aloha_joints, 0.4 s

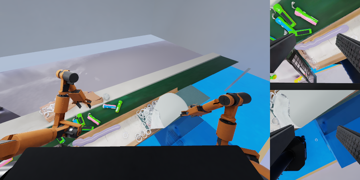R joints 122 -67 -83 -117 30 134 9, 374 -401 334, 27 2 -96, -3 -100 -3, 72. L joints -120 -88 104 -110 -13 139 -20, 450 400 346, -1 1 -100, -2 -100 -1, 72. Torso joints 90. Base. Camera 58 -1 950, 70 -1 -72, -1 -100 0
[-2.090, -1.528, 1.815, -1.918, -0.232, 2.418, -0.344, 0.99, 2.133, -1.162, -1.445, -2.041, 0.522, 2.337, 0.165, 0.99, 0.090, 0.000, 0.000, 0.000]

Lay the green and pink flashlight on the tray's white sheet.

[-2.090, -1.528, 1.815, -1.918, -0.232, 2.418, -0.344, 0.99, 2.133, -1.162, -1.445, -2.041, 0.522, 2.337, 0.165, 0.99, 0.090, 0.019, 0.003, -0.019]
